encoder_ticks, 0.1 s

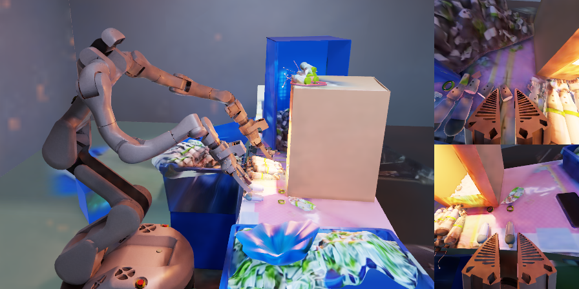R joints -36 0 -7 -105 57 -79 -52, 608 -99 74, 58 12 -81, 3 -99 -13, 50. L joints 4 48 55 -71 -91 40 33, 708 364 31, 57 9 -82, 15 -99 0, 42. Camera 637 -1707 850, -10 93 -34, 99 10 0
1640,2042,1971,848,2701,1151,1456,50,2093,2597,2670,1242,1018,2501,2420,42

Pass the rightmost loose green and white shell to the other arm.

1660,2021,1986,859,2790,1144,1417,52,2095,2595,2672,1245,1020,2498,2419,42
